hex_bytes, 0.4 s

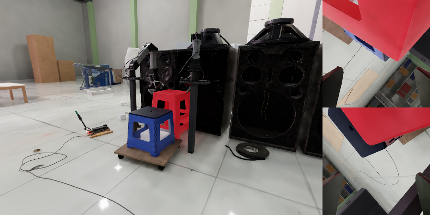R 192 188 1425, -67 72 -16, 73 68 3, 87. L -70 234 1621, 36 65 -66, 50 -74 -45, 86. Camera 684, 0 24 97, 100 0 0

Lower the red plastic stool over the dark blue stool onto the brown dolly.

9D18BB7C8878AD5A110009CA91D84883196E8DF000
